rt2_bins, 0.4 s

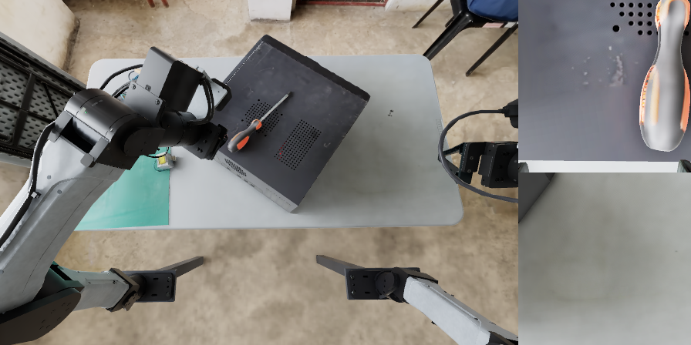R 268 -384 309, 48 2 -88, 2 -100 -1, 98. L 348 104 255, 38 -27 -88, -57 -82 1, 64. Camera 134 4 711, 26 0 -97, -1 -100 0

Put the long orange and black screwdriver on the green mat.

0 128 128 128 128 128 128 0 133 108 124 129 126 117 90
